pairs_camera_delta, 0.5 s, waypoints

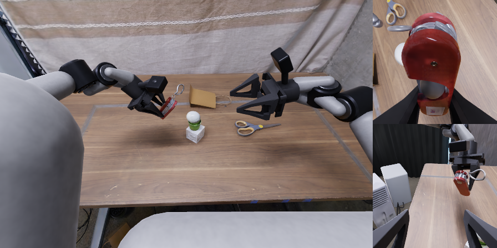R 127 -58 456, -98 18 6, -9 -72 68, 61. L -75 -42 579, 65 55 52, -35 83 -43, 31. Base. Camera 571, 0 -69 -72

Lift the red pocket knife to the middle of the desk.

R: grip=+1 | L: position x=+90 y=+6 z=-57 rotation rx=-13.0 ry=+9.2 rz=-26.4 grip=-12 | base forward=+0 left=+0 turn_left=+0.0
